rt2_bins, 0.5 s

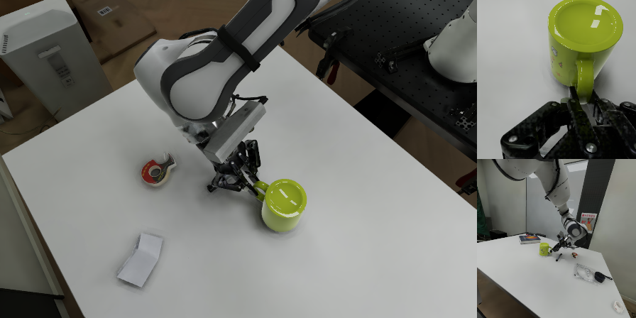R 615 -94 53, -14 69 -71, 98 21 1, 18. Camera 811 75 691, -30 -34 -89, -75 66 0

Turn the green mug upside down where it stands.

0 127 129 125 129 129 128 242
